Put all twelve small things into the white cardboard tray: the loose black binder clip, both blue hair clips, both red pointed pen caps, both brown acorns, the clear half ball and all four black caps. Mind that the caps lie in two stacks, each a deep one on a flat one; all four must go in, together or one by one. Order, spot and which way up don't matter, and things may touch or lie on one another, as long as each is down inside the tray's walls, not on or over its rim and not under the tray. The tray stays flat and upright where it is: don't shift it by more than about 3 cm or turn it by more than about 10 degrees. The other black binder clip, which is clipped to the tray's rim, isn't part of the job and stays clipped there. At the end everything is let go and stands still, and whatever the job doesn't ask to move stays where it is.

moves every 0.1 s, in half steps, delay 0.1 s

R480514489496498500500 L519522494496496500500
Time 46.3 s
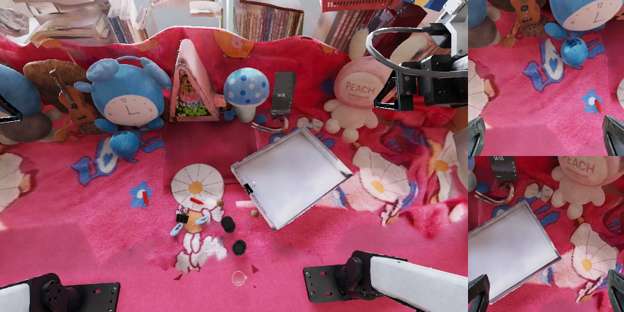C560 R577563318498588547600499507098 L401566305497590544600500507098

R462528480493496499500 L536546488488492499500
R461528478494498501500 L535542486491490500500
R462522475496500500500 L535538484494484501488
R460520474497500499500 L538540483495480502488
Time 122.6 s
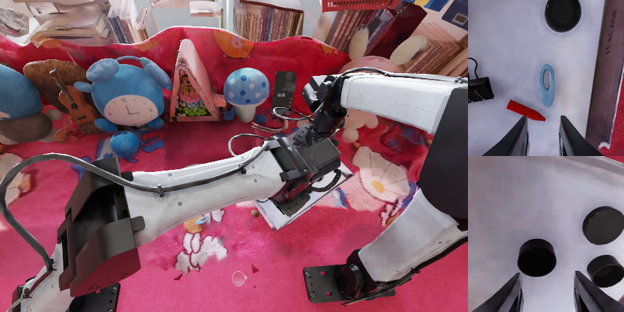C560 R556627325500600492577495437044 L535626294524596512563494422027

R488382532519476503500 L461380500507504486500
R491416528516482502500 L463412501504502489500
R472430515514476502500 L451438503502502495500
R454432496512468501500 L436452498501502497500
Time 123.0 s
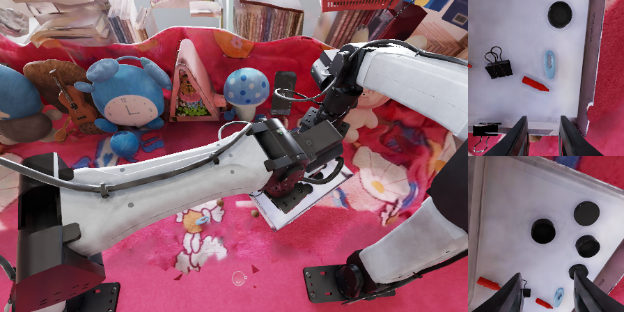C560 R555615326500600494583497444044 L529616293526596513562494422027

R447428493512464503500 L432450496500502496500
R439436492515466504500 L428436497501502493507
R435452488515468504500 L426434496501502493507
R427464478512466503500 L421438494500502496500
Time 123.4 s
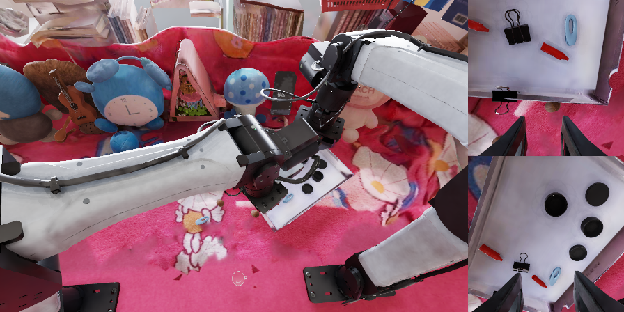C560 R546608321500600495592498461044 L516614292521597511562495422033

R448472486510476502500 L443446495501502493500
R452476482508478503500 L443452495502502495507
R451480478507478501500 L432454491500504496507
R439482468507474501500 L417452491499502498500
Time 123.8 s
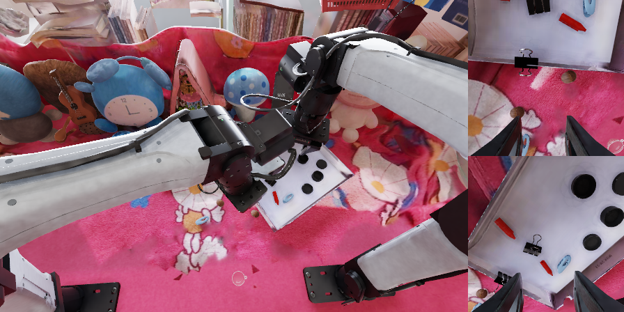C560 R537607317500600497597499474044 L505612291517598509563496422040

R454482475505480502500 L437452496502502495500
R459484477505482502500 L438452495502504495506
R456484476505482502500 L431458489500504496506
R445484470505476502500 L416458490499502498500
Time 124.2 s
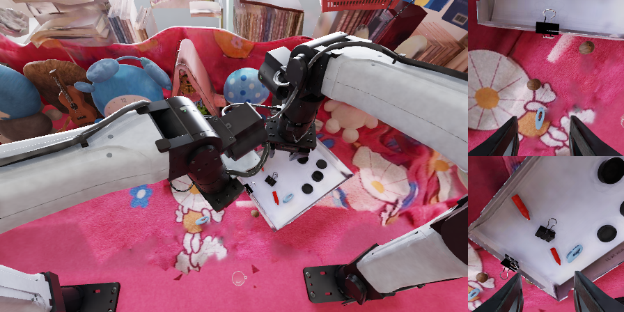C560 R529606312500600497599499486044 L493609290514599507563497423045

R457484478505482502500 L437460491
R458482480505482502500 L439460492502504495507
R453482479506482504500 L431464487499504498507
R443482475506478504500 L416464490499504498500
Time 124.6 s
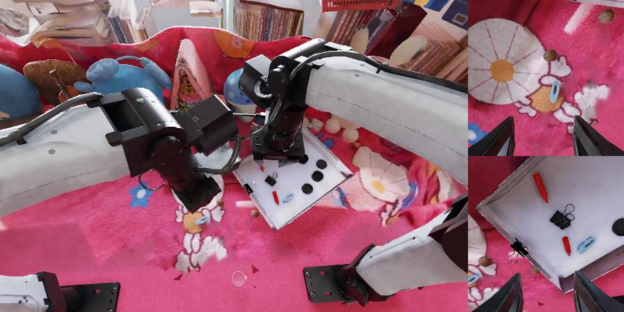C560 R522606306501600497600499498044 L481607289510599505564497423052

R453482484506482504500 L438464493502504495500
R450482486506482504500 L439468490503504497507
R442480484506480504500 L431472487501506497507
R432482480506476504500 L417472487500504500500
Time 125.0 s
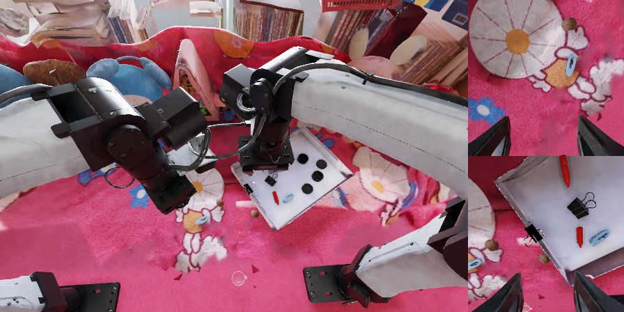C560 R515605301501600497600499510044 L469605287507600503564498423059

R444488488506480504500 L437472491
R442498484503478503500 L439478490503506497506
R433506482503474503500 L429486488502506499506
R420510475503468503500 L415490488501504502500
